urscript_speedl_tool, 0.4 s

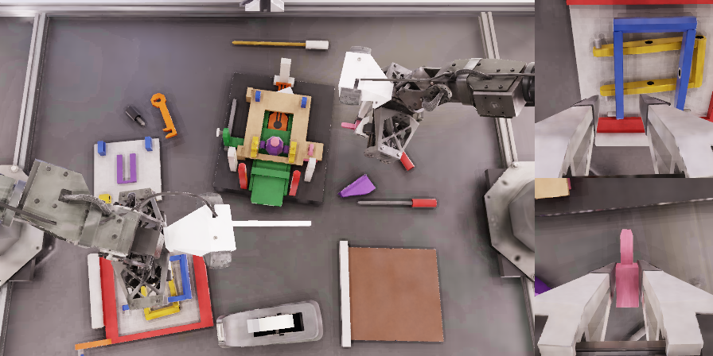R 173 736 319, -37 93 8, 22 1 98, 13. L -155 696 98, -5 100 2, 16 3 -99, 27. Camera 798, 1 96 30, 100 -1 0

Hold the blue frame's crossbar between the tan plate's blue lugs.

speedl(in_tool([0.033, -0.067, 0.006, 0.05, 0.00, -0.10]), a=5) # right
rq_move(255) # right
speedl(in_tool([0.000, 0.000, 0.000, 0.00, 0.00, 0.00]), a=5) # left
rq_move(144) # left
